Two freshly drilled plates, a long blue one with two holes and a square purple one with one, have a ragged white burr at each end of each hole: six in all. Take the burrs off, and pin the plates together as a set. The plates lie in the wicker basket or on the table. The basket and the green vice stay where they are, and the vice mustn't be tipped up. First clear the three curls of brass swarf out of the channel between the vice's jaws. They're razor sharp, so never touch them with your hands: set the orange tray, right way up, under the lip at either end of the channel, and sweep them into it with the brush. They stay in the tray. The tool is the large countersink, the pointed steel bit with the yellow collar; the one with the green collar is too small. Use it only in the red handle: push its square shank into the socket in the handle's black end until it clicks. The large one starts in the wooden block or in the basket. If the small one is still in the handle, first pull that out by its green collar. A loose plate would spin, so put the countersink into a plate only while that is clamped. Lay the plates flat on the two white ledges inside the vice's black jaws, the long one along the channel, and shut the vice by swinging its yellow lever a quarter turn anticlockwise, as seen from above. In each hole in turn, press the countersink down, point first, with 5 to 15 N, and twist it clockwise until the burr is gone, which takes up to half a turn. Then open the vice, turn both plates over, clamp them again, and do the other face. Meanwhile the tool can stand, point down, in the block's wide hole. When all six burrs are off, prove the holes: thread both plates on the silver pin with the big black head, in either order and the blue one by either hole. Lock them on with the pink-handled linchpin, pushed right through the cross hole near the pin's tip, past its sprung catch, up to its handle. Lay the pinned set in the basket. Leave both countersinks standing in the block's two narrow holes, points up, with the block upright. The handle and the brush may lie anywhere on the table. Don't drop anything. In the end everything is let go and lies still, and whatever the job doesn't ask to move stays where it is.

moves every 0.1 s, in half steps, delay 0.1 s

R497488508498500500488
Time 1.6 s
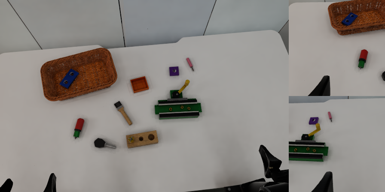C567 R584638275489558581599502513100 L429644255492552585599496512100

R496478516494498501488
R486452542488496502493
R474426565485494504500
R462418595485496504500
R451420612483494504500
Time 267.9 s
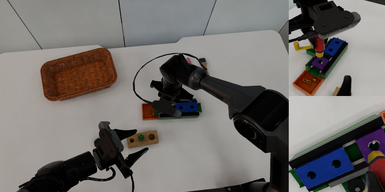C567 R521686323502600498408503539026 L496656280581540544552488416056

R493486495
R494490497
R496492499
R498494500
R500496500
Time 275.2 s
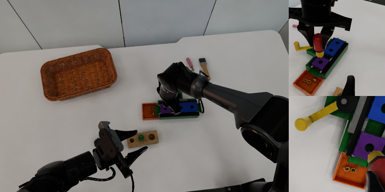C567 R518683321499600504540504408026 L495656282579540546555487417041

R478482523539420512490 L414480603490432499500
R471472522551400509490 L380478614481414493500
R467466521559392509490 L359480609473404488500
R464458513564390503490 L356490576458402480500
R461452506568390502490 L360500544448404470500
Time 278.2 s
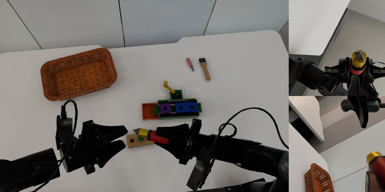C567 R505631279403500523511414549026 L487623277583538540514415551040

hold
hold
hold
hold
hold
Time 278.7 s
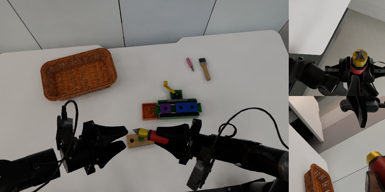C567 R505632279403500523512414549026 L487623276583539540514416552040

hold
L504506503
L512512504
L525524510
L534538517500496498500
L539542522
L539542526
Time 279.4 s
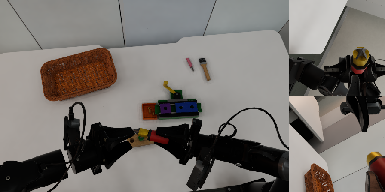C567 R505632279403500523512414549026 L491625276584537540514414549040

L535534525
L533532525
L522524517
L514520512
L505514509
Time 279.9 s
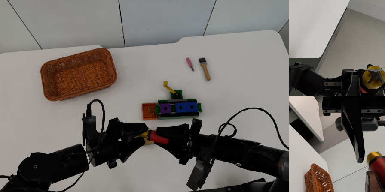C567 R505632279403500523512414549026 L498630280583537541513415550040

L501512506
L499512506
L499512504
L499512504
L499510504
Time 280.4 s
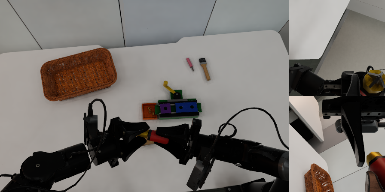C567 R505632279403500523512414549026 L499631281583537541513415550040

L500508502498500502460
L498506500498500502460
L498504498498500500474
L500500500500500500481
L500500500500500500481
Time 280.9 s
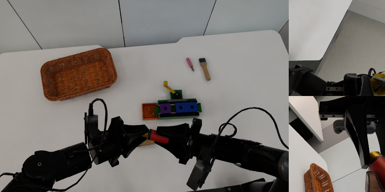C567 R505632279403500524512414549026 L499632282583538541514415551020

L500500500500500500481
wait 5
L498500500500498502490
R502500502 L498500500499494504490
R502502502 L498500500501492504490
R504500501 L498498500503492505490
R504498501 L498496502503490505490
R504498501 L495496505503492505490
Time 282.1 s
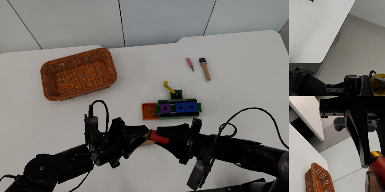C567 R506632279403501523511414549026 L499632281581540544514416552020

R504498501 L493496509504492503490
R504498501 L490496511504494503490
R504496501 L488496514504492503490
R504496501 L486494516504492503490
R502496500 L483494518504490503490
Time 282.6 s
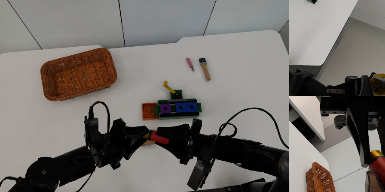C567 R506633279403501523511414549026 L499633281579541545514416553020

R502494502 L481494521506490503490
R502496502 L480494523506490501490
R502496502 L481494521506490503490
R502496500 L479494521506490503490
R500496498 L484494516504492503490
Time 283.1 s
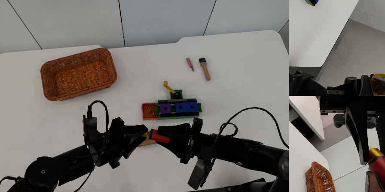C567 R506633280403501524511414550026 L498633282578542547514416553020

R499496496 L488494512504494501490
R499496496 L490494513504494501490
R499496496 L490494513504496501490
R498496498 L490494511
R498496498 L493496509
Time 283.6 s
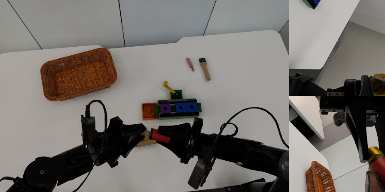C567 R507633280403501525512414550026 L497633283577542548513416552020

R499498496 L495496507
R499498496 L497498506
R499498496 L497498504
R499498496 L497498504
R499498496 L499498504
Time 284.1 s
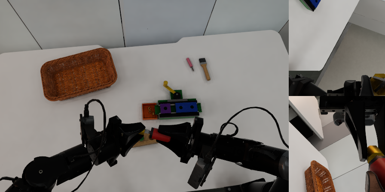C567 R507632280403500525513414550026 L496632283577541548514415551020

L499498504
L499498504
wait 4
R506500499
R514502498
R529518498505500493490
R541536496508500485490
R540588502520500458490 L501520496501502508490
R537632511532502436490 L501536494502506514490
R539660512542498421490 L480578513507504537490
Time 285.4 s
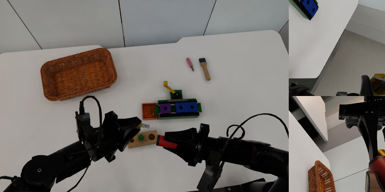C567 R511638276402509519499408539026 L494633287573542554512415551020

R545674511545494416490 L462616525512504558490
R541638510530496432490 L440642534519508580490
R535600511519498452490 L428650538525512589490
R527560512506504471490 L424644537533522596490
R520540513499506482490 L424636537536532600490
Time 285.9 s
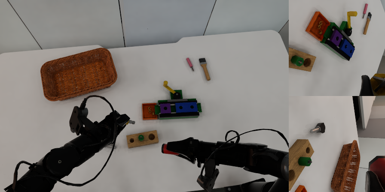C567 R516659275410539518463408514026 L481657297546565561552425540020

R516532512494508485490 L439618531540544599490
R516528514494510489490 L454604528542556597490
R514528514494510489490 L486590514544570585490
R514526516493510491490 L512580504541580577490
R512522512495508491490 L543576480539592564490
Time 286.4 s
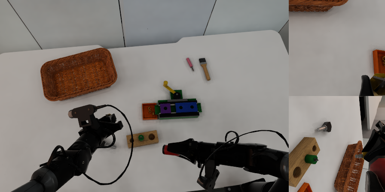C567 R517661275411542518460409514026 L471678304525568568595468496020

R511514510497508495490 L566574461536600556490
R507508507498506498490 L584570434531600539490
R503504505 L594564413525600526490
L574544420514574514490
L552528435507552507490
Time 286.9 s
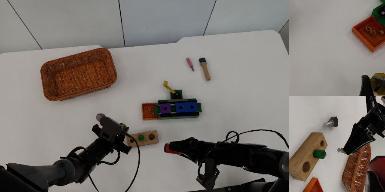C567 R518663277413544520459411517026 L483691297547564561581496441020

L524516457501528504490
L511512469499514504490
L503510476497508504490
L501510478497506504490
L501510480497506506490
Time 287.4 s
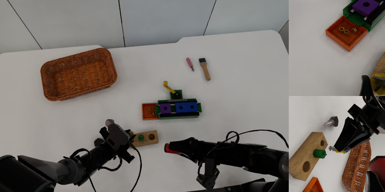C567 R518663277413544520458411517026 L487692293555562556572499430020

L499510480497506506490
L501510482497506504490
L500508486
L501504492
L501502496
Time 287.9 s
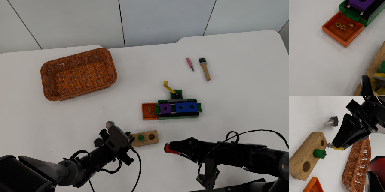C567 R518663277413544520458411517026 L487693291556563554570499429020

hold
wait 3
L500502500
L500504500498500502490
L500508498
L503510496497500504490
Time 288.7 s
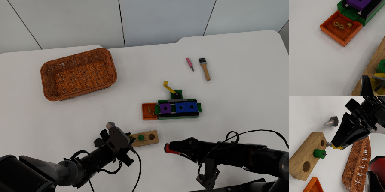C567 R518663277413544520458411517026 L487693290556564553570499428020

L502508498
L502506500
L499504504
L499502504
L499504504
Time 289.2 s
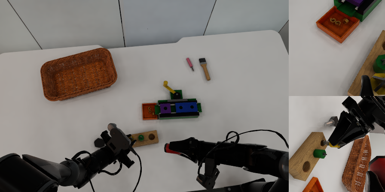C567 R518663277413544520458411517026 L488695289555565552569500427020

L499508504
L501514506
L503514507
L501518508
L499522506
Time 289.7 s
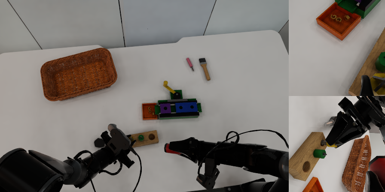C567 R518663277413544520458411517026 L487697290555565553569500428020

L499524504
L501520506
L501514506
L501506506
L501502506
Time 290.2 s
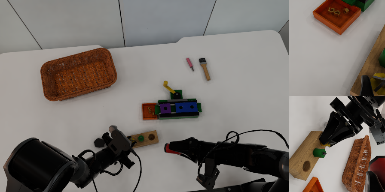C567 R518663277413544520458411517026 L488701289555565552569500427020

L501502506
L499502506
L499502506
L499502506
L499502504
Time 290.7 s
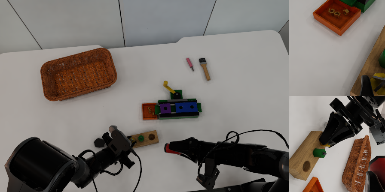C567 R518663277413544520458411517026 L488701289556565552569500427020

L499502504
L499502504
hold
hold
hold
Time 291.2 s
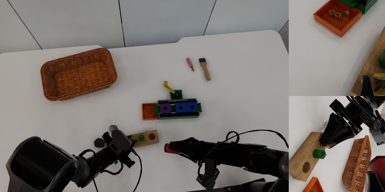C567 R518663277413544520458411517026 L488701290556564552569500427020

hold
L498502500498500502514
L498502500498500502512
L498502498498500502510
L500496498
L502494498
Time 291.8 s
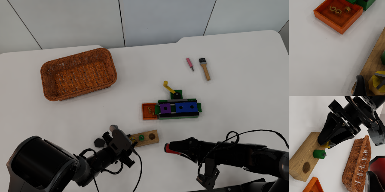C567 R518663277413544520458411517026 L488703290555566552569500428031

L502494498
R502508514493508495490 L499490496
R506516529485518492490 L495488493
R517538565468544485490 L486478484
R526554597455566479490 L477470474500502498500
R540566611443584475490 L469464465
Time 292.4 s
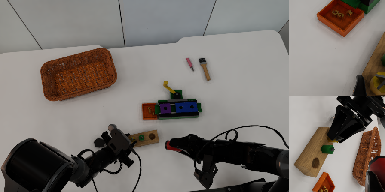C567 R520667281418551526457415531026 L486700290555565553570500428031

R551570608437592475490 L467462461
R559572592434594478490 L475472466
R564572576434596480490 L484482473
R566570558436596481490 L492492485
R568566544436598481490 L497496490
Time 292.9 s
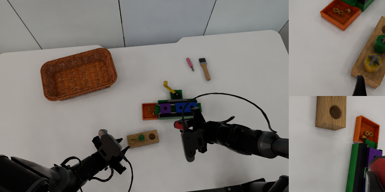C567 R530681299450577539482446582026 L481694284555565553569500428031

R567562526438598483490 L499498492
R563558511438598483490 L499498492
R557552494438598483490 L499500492
R551548483438598483490 L499500492
R540544474442590483490 L501500494
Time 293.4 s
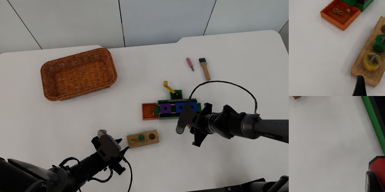C567 R542694302484596524539484591026 L481694284555565552569500427031

R533544468446582484490
R520546477461556488490
R512548486477536493490
R505540495488516496490
R500530502496506497490
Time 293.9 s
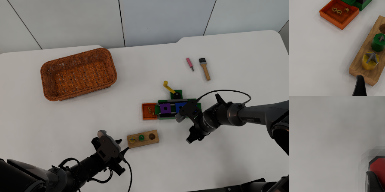C567 R548704297499600499574502567026 L481694283556565552569499427031

R497516508
R495508509
R495502509
R495498509
R497498510
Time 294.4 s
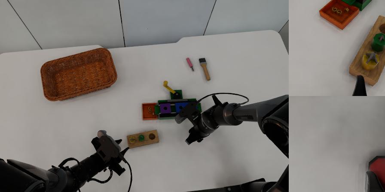C567 R548708296499600497576502565026 L481694283556565552569499427031

R497498510
R497498508
R499498504
R500500502
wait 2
R502500500500500500523
R502500498500500500523
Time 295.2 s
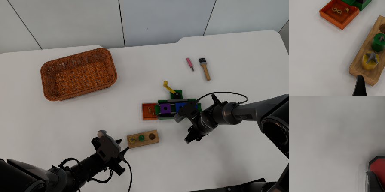C567 R547708297499600498576502565027 L481694283556565552569499427031

R500500498500500500519
hold
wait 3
R500492498
R500484498
R500460498
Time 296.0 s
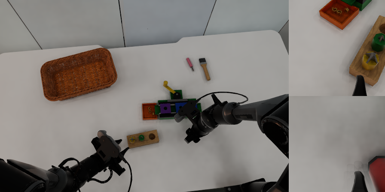C567 R547707298499600498576502565047 L481694283556565552569499427031

R500438498
R503434496
R500436498
R484452526502508498500
R468466554504518499500
